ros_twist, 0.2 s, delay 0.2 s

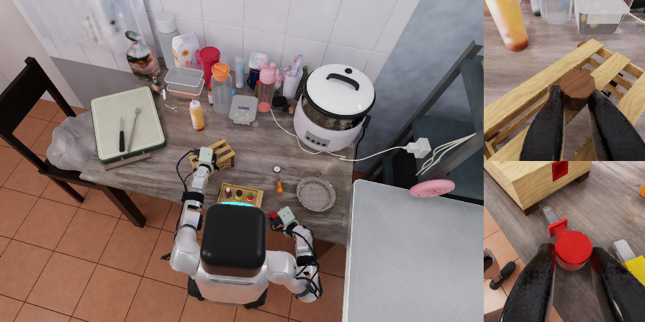R 251 -158 20, 64 52 -57, 63 -78 -1, 28. L 484 127 105, 90 -14 -41, -15 -99 0, 20. Camera -176 -20 1191, 51 1 -86, 6 -100 2

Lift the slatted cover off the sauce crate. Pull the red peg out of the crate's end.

right_twist: {linear: {x: -0.013, y: -0.007, z: 0.062}, angular: {x: 0.00, y: 0.00, z: 0.00}}
right_gripper: {position: 0.040}
left_twist: {linear: {x: 0.000, y: 0.001, z: -0.004}, angular: {x: 0.00, y: 0.00, z: 0.00}}
left_gripper: {position: 0.037}
